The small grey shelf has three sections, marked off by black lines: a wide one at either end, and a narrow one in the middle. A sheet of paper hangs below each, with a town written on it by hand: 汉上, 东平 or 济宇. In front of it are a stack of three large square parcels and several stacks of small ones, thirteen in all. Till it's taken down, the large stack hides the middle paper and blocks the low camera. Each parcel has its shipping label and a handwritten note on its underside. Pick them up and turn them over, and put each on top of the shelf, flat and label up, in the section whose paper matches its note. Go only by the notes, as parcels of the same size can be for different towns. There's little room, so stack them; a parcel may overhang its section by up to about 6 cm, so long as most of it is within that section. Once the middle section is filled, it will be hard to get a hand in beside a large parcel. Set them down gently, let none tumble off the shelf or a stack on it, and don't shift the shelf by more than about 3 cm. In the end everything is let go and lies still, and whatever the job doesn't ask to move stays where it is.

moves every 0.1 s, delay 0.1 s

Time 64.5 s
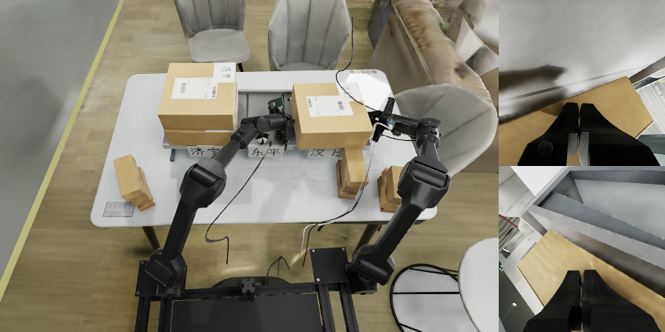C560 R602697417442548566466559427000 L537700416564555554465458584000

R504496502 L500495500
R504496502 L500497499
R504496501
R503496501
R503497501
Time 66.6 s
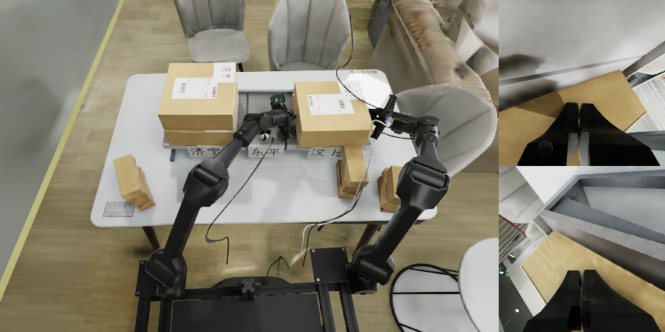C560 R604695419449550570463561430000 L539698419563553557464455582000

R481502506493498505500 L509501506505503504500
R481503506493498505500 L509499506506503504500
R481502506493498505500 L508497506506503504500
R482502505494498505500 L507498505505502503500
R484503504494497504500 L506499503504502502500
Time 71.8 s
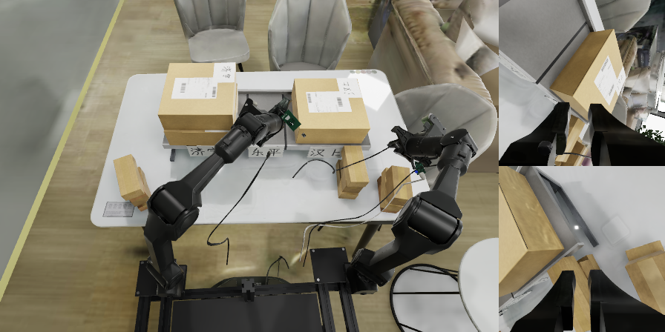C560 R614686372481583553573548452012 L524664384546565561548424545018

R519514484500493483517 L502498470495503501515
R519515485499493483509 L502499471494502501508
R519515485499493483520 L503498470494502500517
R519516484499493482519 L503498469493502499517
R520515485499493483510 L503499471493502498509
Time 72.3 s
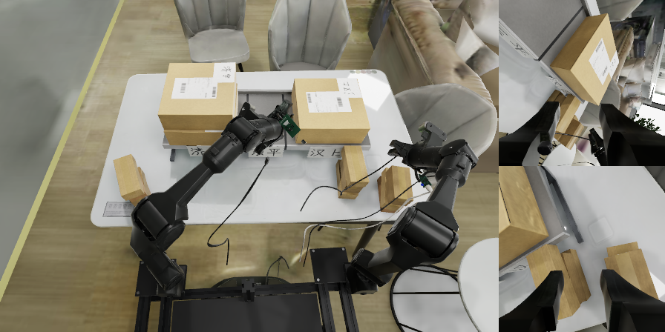C560 R616688365489585552586534463041 L523653370553563557545422545045

R520516484498493482520 L502500470493502498518
R520516484498493482519 L502501471493502499517
R519516485497494483510 L503503473493502500509
R518514491498496487500 L505510483494502502500
R517513493498497489519 L505514487494502503517
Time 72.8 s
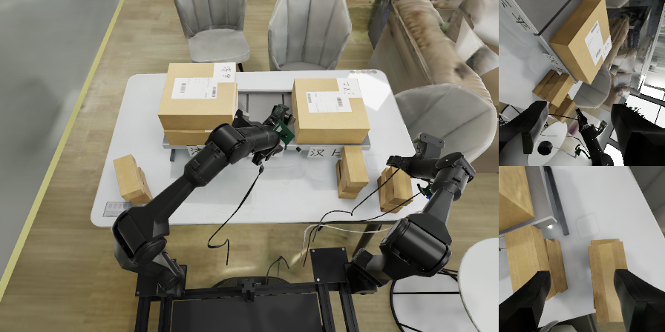C560 R618690357499585552595517474065 L521642356561559553537420547066

R517513494498497490519 L506517490494501503517
R517513494497497490510 L506518491494501503509
R517513495497498491500 L507518493494501504500
R517513496497499492500 L508519496494501504500
R516512497498500493500 L509520498495501505500
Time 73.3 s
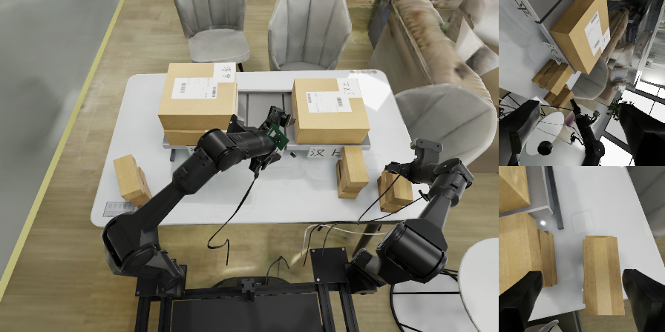C560 R619691354502586552598509480083 L520639350565557550534419548083

R516512498498500493500 L509520499495501505500
R516512498498500493500 L509521499495501505500
R516512498497500493500 L509522499495501506500
R516512499497500494500 L510523501495500506500
R516511500498501495500 L511524504495500506500
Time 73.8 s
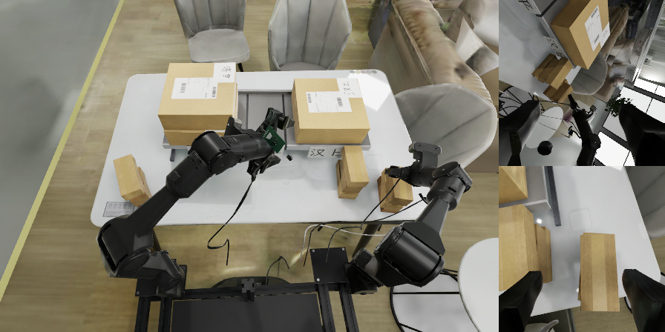C560 R619692352505586551598505483083 L519636346567556548533419549083

R516510501498502496500 L512525507496500507500
R516510502498502496500 L512526508496500507500
R515510503498502496500 L512526508496500507500
R515510503498502497500 L512526508496500507500
R513510502498502498500 L511524508497500507500
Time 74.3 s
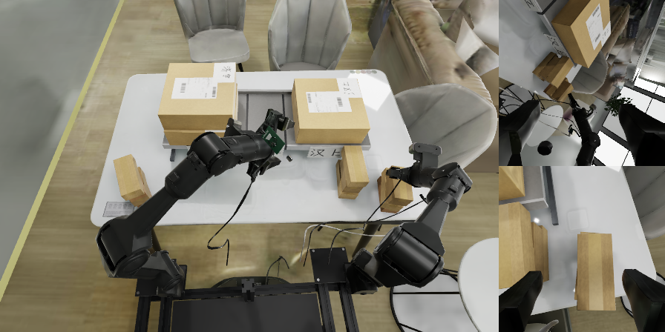C560 R620692351507586551599501484083 L519636345567557547533420550083

R508508502 L508519507498500505500
R505505501 L504511504499500503500
R502502500 L500504502
hold
hold
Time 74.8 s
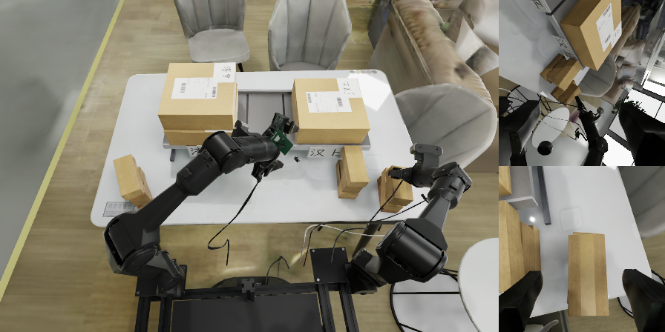C560 R623694352509586550598500482083 L522642346565562545537423552083

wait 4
L500498501
R503510507 L496498501
R506520514 L492499502
R509530519 L493499501
R509534521501501499500 L495498500
R505532518 L498496499
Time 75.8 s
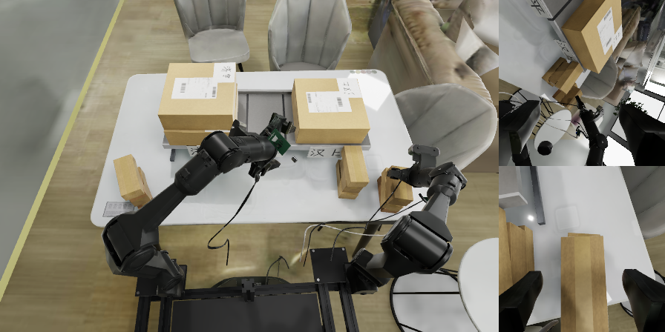C560 R626702355509587548598500481083 L520643347563562546538423552083

R503529515 L499496498
R501520511 L500497498
R500513508 L500497498
R499505506 L500497499
R498500504 L500498499
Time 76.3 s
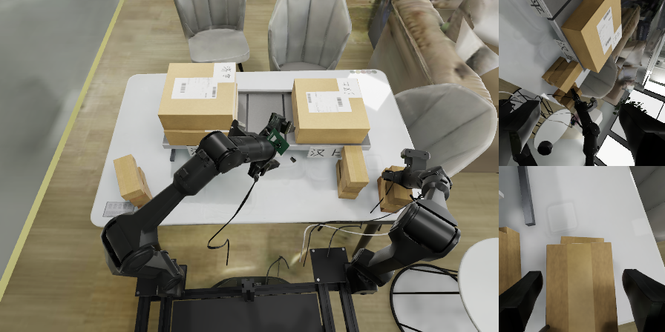C560 R627713359510587548598500480083 L520643347564562545538423552083

R498498503501499500466
R498497502501499500466
R498497502501499500479
R497497502501499500490
R498497502501499500490
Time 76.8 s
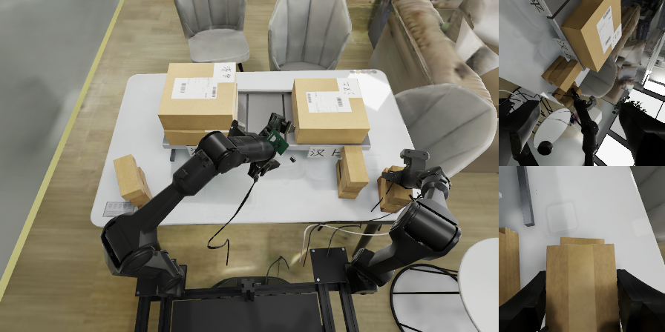C560 R627713359510587549598500480060 L520643347564562545538423552083

R498497502501499500490
R498497501
R499497501
R499490501
R499483501
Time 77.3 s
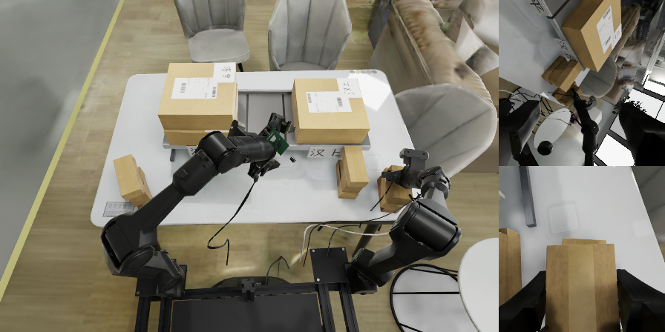C560 R626713360510587549598500481060 L520643347564562545538423552083

R493470504503503504490
R488462508505506508490
R482458510507509513490
R478458510507509515490
R483469507506507512490
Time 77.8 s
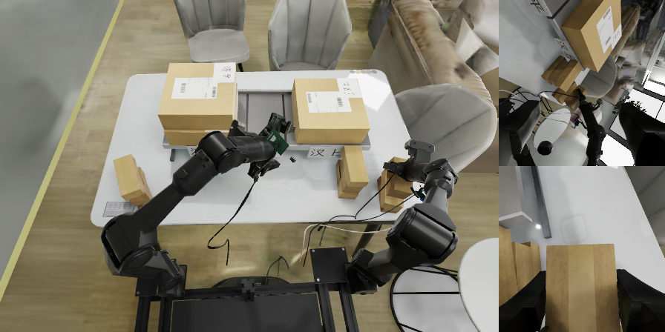C560 R622702362505585553596510475060 L520643347564562545538423552083

R479471508506507514490
R475470510507508516490
R477472509506507514490
R472474510506507516490
R467476511507507518490
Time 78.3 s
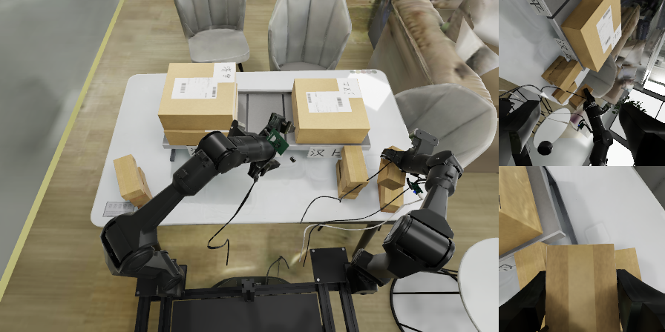C560 R614691365495581558590529467060 L520642347564562545537423552083

R471481509506506516490
R467484510506506517490
R462489510505506519490
R467492508504506517490
R465496508503506518490
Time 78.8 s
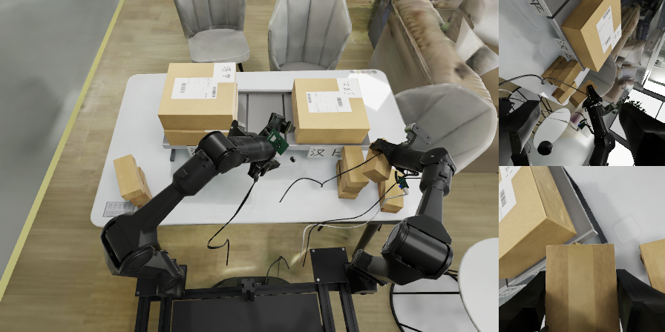C560 R601686368484576563579548463060 L520642347564562545537423552083

R463498508503507520490
R469499507503507517490
R466497507502507519490
R463496507502508520490
R471496506502507517490
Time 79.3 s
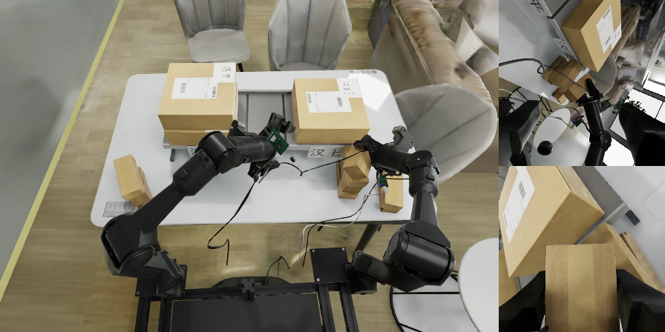C560 R587686370472570566564565458060 L520642347564562545537423552083

R468494505502507519490
R464491505502507521490
R471492504502506517490
R468489503501507519490
R465487502501507521490
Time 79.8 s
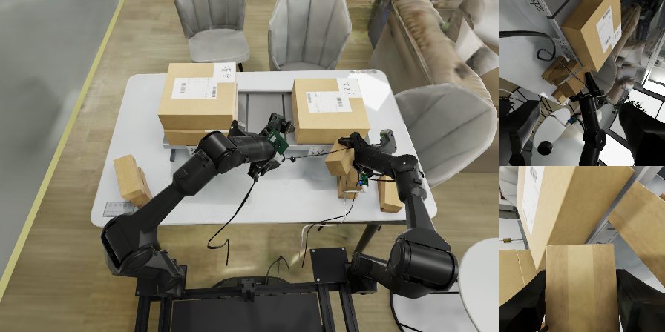C560 R573685371462562569545577455060 L520642347564562545537423552083

R473489502501506517490
R471487501500506519490
R468486499500506521490
R463481497499507525490
R461478496499507527490
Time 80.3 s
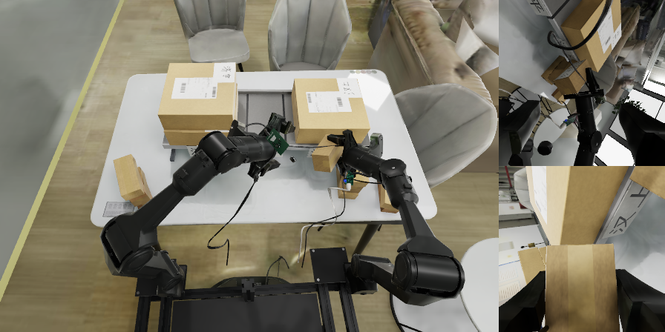C560 R561681371455552573522585453060 L520642347564562545537423552083

R463473495499507527490
R466471494499506527490
R477479495499505519490
R481480495499504518490
R482481494499503516490
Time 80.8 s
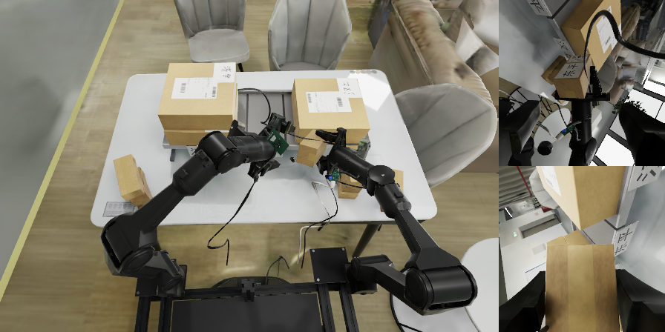C560 R547672369448537577491587452060 L520642347564562545537423552083

R482481493499502516490
R485485494499500512490
R487488494498500511490
R488489494498499510490
R488490494498499509490
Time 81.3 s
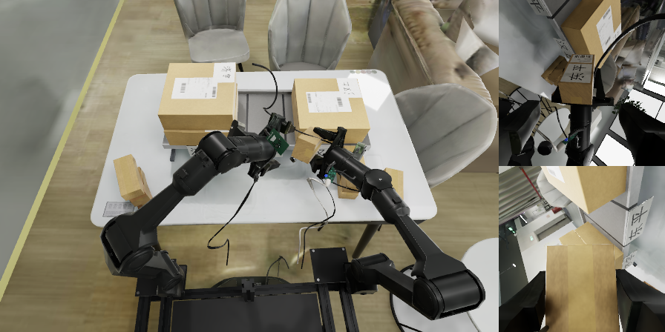C560 R543666367447529579474584452060 L520642347564562545537423552083

R489491494498498508490
R489491494499498507490
R489491494499498507490
R489491494499498507490
R491493495499498506490
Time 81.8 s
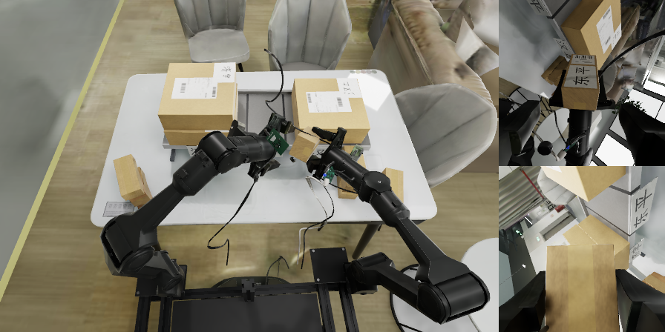C560 R541663365446526580465580451060 L520642347564562545537423552083

R492495496499498504490
R493497497500497502490
R494497498500497501490
R494497498501497501490
R494498498501496500490
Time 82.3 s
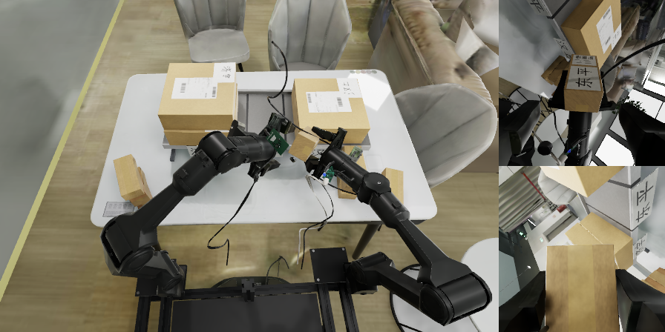C560 R540662365446525580462578450060 L520642347564562545537423552083

R494498498501497500490
R494498498500497500490
R495499498
R497499499
R498498500
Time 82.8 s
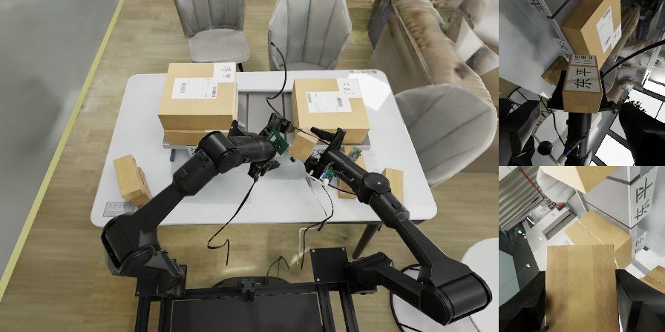C560 R539662364444524579462578450060 L520642347564562545537423552083

hold
hold
hold
hold
hold
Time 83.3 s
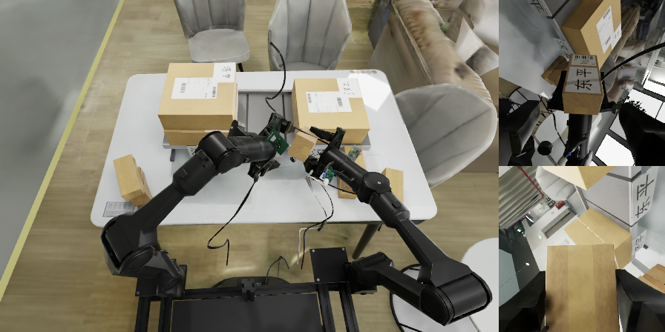C560 R538662364443524579463578450060 L520642347564562545537423552083

L499501503499505497500
L499501506497510494500
L503504509497514493500
L509507509497515492500
L520514509498511495500
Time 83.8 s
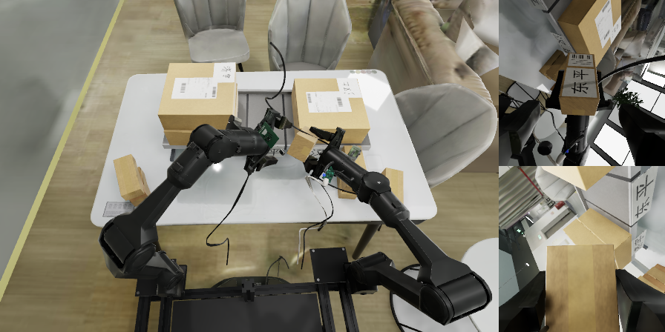C560 R538662364443524579463578449060 L518642350572558538537422550083

L527519509498506497500
L527520508497503499500
L524517505497502499500
L520514502498502499500
L518510500498502498500
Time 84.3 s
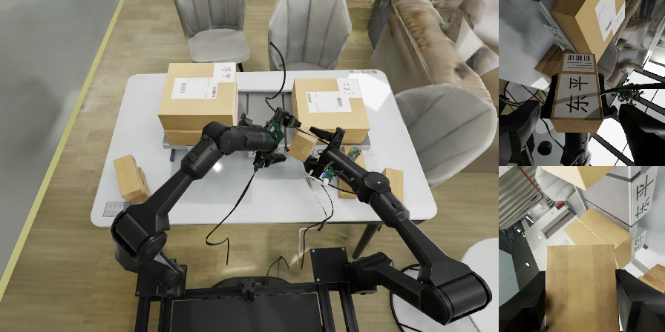C560 R538662364443524579463578449060 L525648354575557533537421549083

L515508499498502499500
L513507499
L512506498
L512504498
L512502498
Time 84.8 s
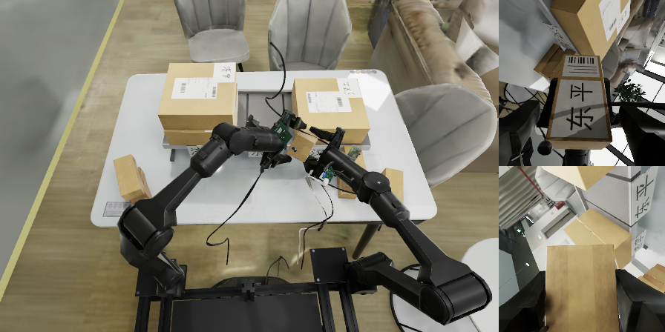C560 R538662364443524579463578449060 L530653356575557533538422550083

L510500497
L507498496499501498466
L505497495499501498466
L504496495500501498479
L504497495499502498490
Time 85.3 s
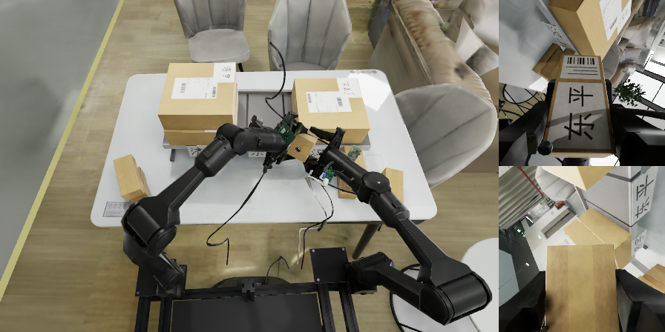C560 R538662364443524579463578449060 L532654357575557532538422550060

L504497494499502498490
L503497495500501499490
L503497495
L503497495
L503497496
L503498496
L503498496
L503498496
L503498496
L502498497
L502498497
L502498497
L502498497
L502498497
L502498497
L501499497
L501499497
L502499497
L501499497
L501499498
R500501500500500500525 L501499497
R501501500500500500525 L501499498
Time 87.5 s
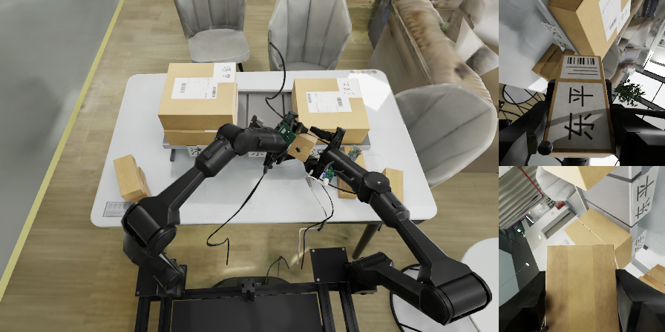C560 R539662364444524579463578450063 L533654357576557532538422549060

R505498495501500501517
R508496489 L491500511
R515495482502499498500 L490501513501497501490
R520496478503498494500 L492501511
R523501479503498488500 L492503510504498504490
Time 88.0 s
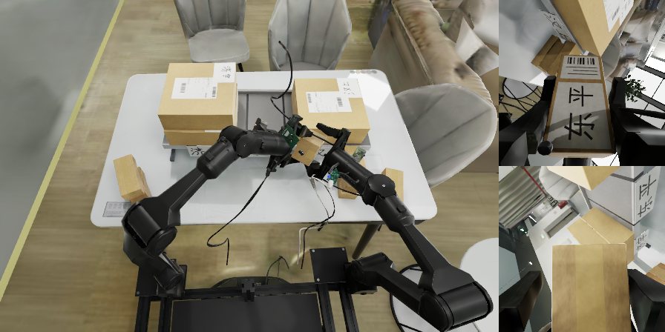C560 R542659362444522580462579451083 L534653354577556530537422550060

R523506482503498484500 L493506509506499507490
R525511487502499479500 L491509512510498511490
R527513492503500477500 L489512515513498514490
R529513496502501475500 L489514517514497516490
R530512500503501475500 L489513518515497516490
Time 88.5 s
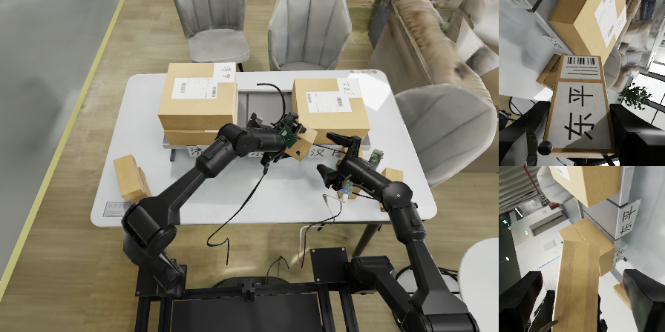C560 R550661355446533578485587453083 L530655359570560539545421542060

R528512503502500475500 L489513520515497516490
R526514506502499475500 L489514522515497516490
R523515510502497476500 L489515524516497517490
R522516514501495476500 L490515525516497517490
R521517517501494477500 L490517526517497518490
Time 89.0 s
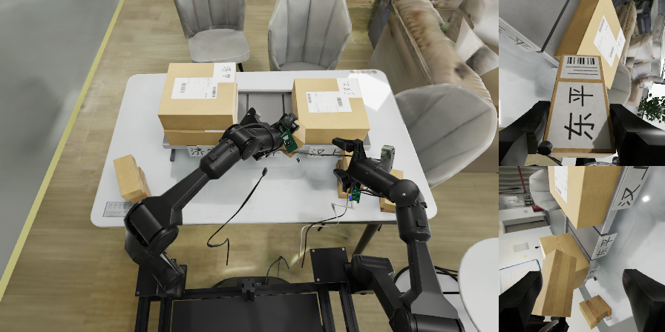C560 R559666354455548576519588456083 L525659366556564552559425529060

R520518519500493477500 L490518527517497518490
R520519519500492477500 L491518527517498519490
R521518519500492477500 L492517528517499519490
R521519519500492478500 L492517528518499519490
R520517518500491478500 L492517528518500520490
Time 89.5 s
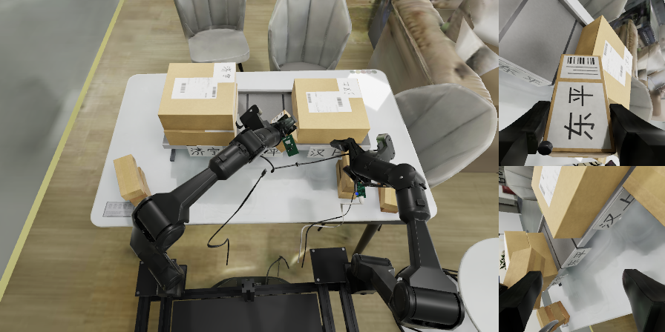C560 R564673358461562568548577458083 L521664375543564564572433519060

R520517518500491478500 L494518528518500520490
R520516517501490477500 L494519528518501521490
R520516517501490477500 L495519527517502522490
R519516517501489477500 L494519527517502522490
R521516518501489477500 L493518527517502522490
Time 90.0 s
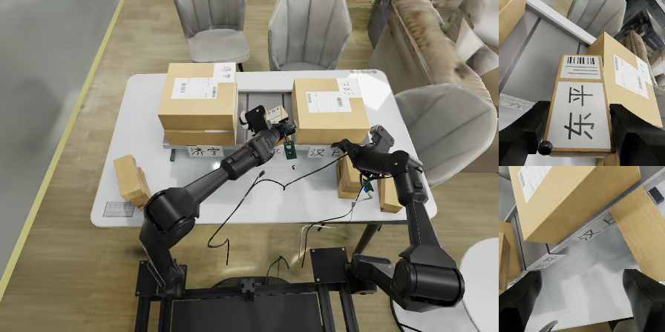C560 R571681363472575559577555467083 L519673386528558576586449507060

R523516519501489477500 L491518527517502523490
R526516520501489477500 L488516528517502523490
R527516520502489476500 L484515529517501524490
R520510516503493483500 L485508522514500518490
R519507516504494484500 L484506521513500518490
